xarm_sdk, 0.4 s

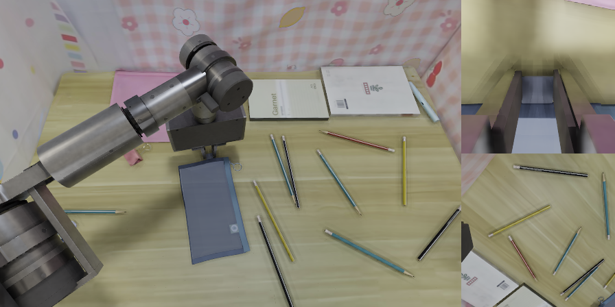R 377 -389 322, -2 -1 -100, -70 71 1, 80. L 538 108 12, 3 0 -100, 18 -98 0, 16. Camera 212 81 586, 49 -4 -87, -4 -100 2
right.set_servo_cartesian([376.9, -388.7, 322.1, 179.3, -1.2, -135.3])
right.set_gripper_position(850)
left.set_servo_cartesian([538.2, 108.0, 12.2, 179.7, -1.6, 10.4])
left.set_gripper_position(167)

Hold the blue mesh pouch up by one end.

right.set_servo_cartesian([377.0, -388.8, 322.0, 179.3, -1.2, -135.3])
left.set_servo_cartesian([537.5, 109.4, 28.9, 179.8, -1.6, 10.4])
left.set_gripper_position(0)
